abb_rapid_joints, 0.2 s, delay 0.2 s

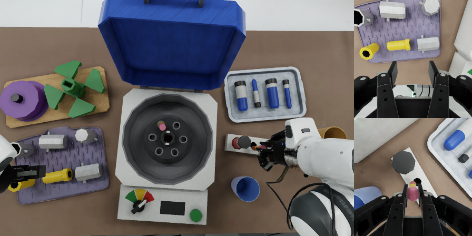R joints 64 -23 -51 -142 -17 136 -26, 464 -276 129, 12 16 -98, 79 -61 0, 21. L joints 10 -30 -16 -129 -8 101 -4, 400 358 272, -1 0 -100, 7 -100 0, 51. Camera 444 9 851, 16 -2 -99, 0 -100 2
T_ROB_R: MoveAbsJ [64.3,-23.5,-51.3,-142.2,-16.7,135.7,-26.0], vmax, fine, tool0;
T_ROB_R: g_MoveTo 20.6;
T_ROB_L: MoveAbsJ [9.5,-30.3,-16.2,-129.3,-8.1,100.6,-4.0], vmax, fine, tool0;
T_ROB_L: g_MoveTo 51.0;

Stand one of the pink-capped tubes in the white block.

T_ROB_R: MoveAbsJ [67.6,-19.4,-56.0,-141.4,-14.0,139.0,-29.4], vmax, fine, tool0;
T_ROB_R: g_MoveTo 0.9;
